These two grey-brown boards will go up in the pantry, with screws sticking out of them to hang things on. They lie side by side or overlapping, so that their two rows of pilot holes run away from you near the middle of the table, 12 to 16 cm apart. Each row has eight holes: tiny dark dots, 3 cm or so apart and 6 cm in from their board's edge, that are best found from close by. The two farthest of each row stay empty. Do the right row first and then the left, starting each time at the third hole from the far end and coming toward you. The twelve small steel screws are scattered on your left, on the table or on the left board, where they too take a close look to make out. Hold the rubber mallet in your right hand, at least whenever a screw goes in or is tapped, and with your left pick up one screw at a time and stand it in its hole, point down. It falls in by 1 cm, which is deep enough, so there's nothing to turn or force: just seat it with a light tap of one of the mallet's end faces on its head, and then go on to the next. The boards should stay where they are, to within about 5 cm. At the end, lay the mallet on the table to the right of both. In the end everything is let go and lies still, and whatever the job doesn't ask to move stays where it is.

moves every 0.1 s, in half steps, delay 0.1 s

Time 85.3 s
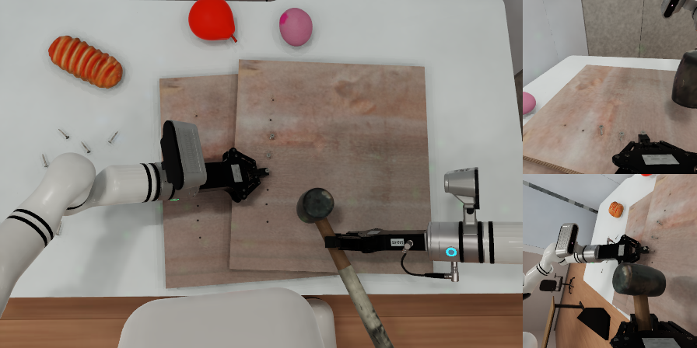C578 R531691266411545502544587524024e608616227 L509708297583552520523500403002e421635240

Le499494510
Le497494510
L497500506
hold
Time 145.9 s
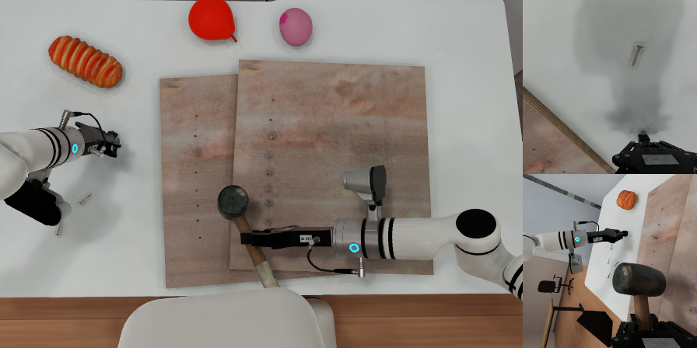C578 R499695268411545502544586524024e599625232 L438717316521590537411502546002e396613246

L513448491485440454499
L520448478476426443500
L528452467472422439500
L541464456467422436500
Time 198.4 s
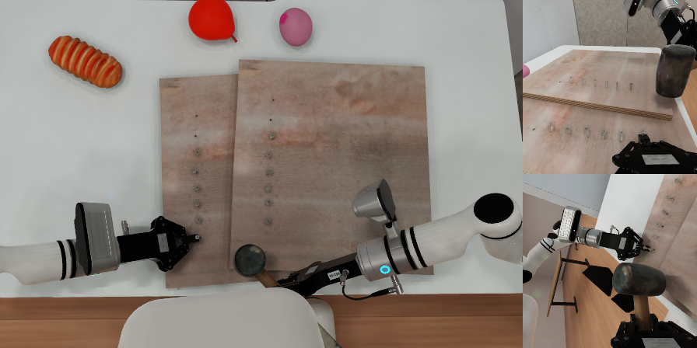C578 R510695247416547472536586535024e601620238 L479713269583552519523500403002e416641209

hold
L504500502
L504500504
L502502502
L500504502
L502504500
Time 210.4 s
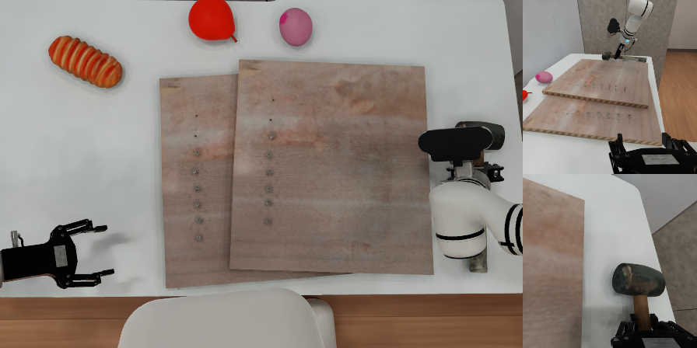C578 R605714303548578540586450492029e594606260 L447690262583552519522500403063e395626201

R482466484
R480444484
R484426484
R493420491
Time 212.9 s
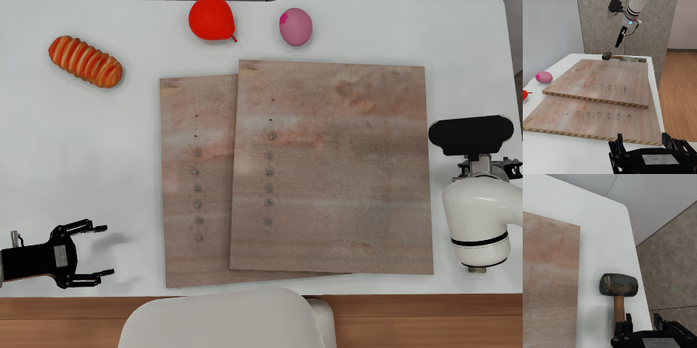C578 R601694300548578540587451492036e598591262 L447690262583552519522500403063e395626201

done
